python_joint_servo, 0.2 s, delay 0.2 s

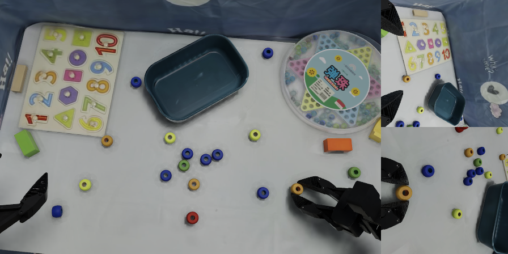R joints 31 -22 -14 -120 14 17 67, 284 -232 33, 33 61 -72, 88 -48 0, 27. L joints 57 8 49 -161 27 48 -33, 267 333 222, 78 -22 -59, -28 -96 -2, 92. Camera 193 16 878, 25 2 -97, 10 -100 0
right.servo_j([0.546, -0.385, -0.236, -2.088, 0.252, 0.299, 1.169])
right.gripper.move(0.027)
left.servo_j([0.999, 0.134, 0.849, -2.817, 0.471, 0.843, -0.571])
left.gripper.move(0.092)

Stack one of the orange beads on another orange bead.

right.servo_j([0.528, -0.402, -0.153, -2.218, 0.299, 0.399, 1.207])
right.gripper.move(0.017)
